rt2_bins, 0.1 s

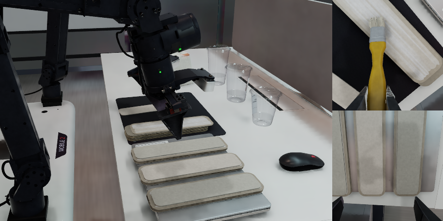R 290 -267 160, 24 2 -97, 6 -100 0, 80. L 309 72 107, 19 -17 -97, -67 -74 -1, 22. Camera 143 -899 475, 19 90 -40, 98 -21 0

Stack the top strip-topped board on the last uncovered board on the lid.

0 128 128 128 128 128 128 23 138 129 128 128 128 128 255
